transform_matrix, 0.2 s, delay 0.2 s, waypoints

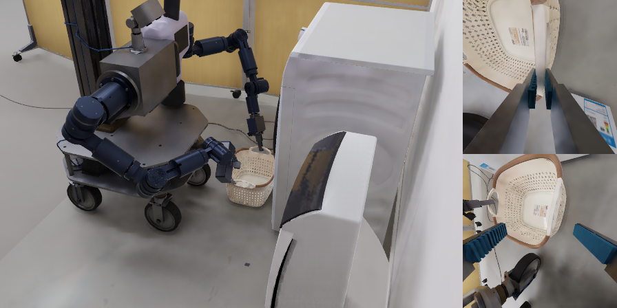R 380 57 219, 14 58 -80, 16 -81 -56, 92. L 410 360 161, 35 -40 -85, 1 91 -42, 9. Camera 917 -1474 1426, -28 78 -56, 94 34 0
right matrix: 0.977 0.158 0.142 0.380 0.047 -0.812 0.582 0.057 0.208 -0.562 -0.800 0.219; gripper: 0.092
left matrix: -0.937 0.006 0.349 0.410 -0.141 0.908 -0.395 0.360 -0.319 -0.420 -0.850 0.161; gripper: 0.009

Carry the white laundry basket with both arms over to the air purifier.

right matrix: 0.980 0.020 0.196 0.393 -0.068 -0.899 0.433 0.055 0.185 -0.438 -0.880 0.201
left matrix: -0.942 0.010 0.336 0.410 -0.132 0.908 -0.398 0.360 -0.309 -0.419 -0.854 0.161; gripper: 0.000
